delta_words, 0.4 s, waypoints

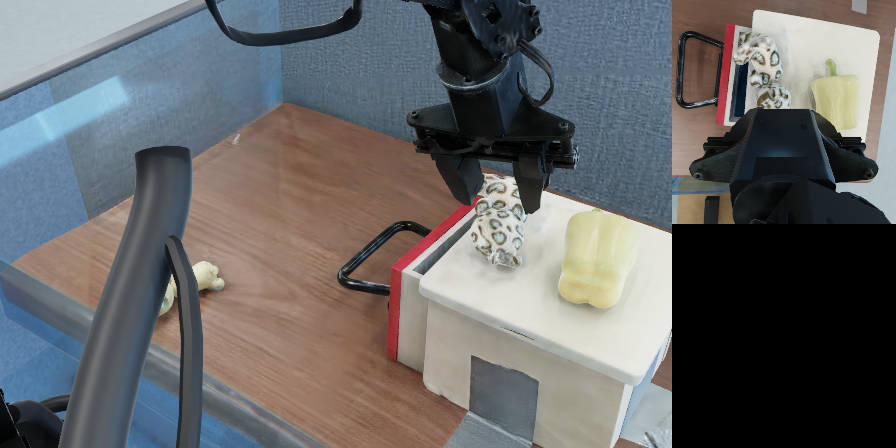R 102 281 437, 30 93 21, 86 -17 -48, 37. Camera 449, 0 58 81, 100 0 0

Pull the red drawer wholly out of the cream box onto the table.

R left 42 down 16 away 62 tipnear 6 cw 3 tipleft 4 close 1
